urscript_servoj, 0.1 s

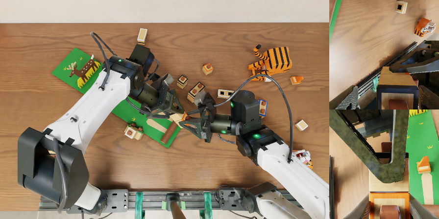R joints 21 70 30 2 -50 -6, 239 -32 176, 23 89 -40, 84 -39 -38, 31. L joints -24 102 80 -64 49 -19, 258 1 187, -26 -71 -66, 2 -68 73, 59. Camera 65 33 784, 33 -1 -95, -1 -100 0
servoj([0.3674, 1.2288, 0.5265, 0.0384, -0.8787, -0.0986]) # right
rq_move(169) # right
servoj([-0.4268, 1.7749, 1.3950, -1.1180, 0.8571, -0.3397]) # left
rq_move(93) # left

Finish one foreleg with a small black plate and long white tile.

servoj([0.3678, 1.2333, 0.5237, 0.0323, -0.8698, -0.1085]) # right
rq_move(255) # right
servoj([-0.3841, 1.7871, 1.4574, -1.2213, 0.8872, -0.2577]) # left
rq_move(91) # left
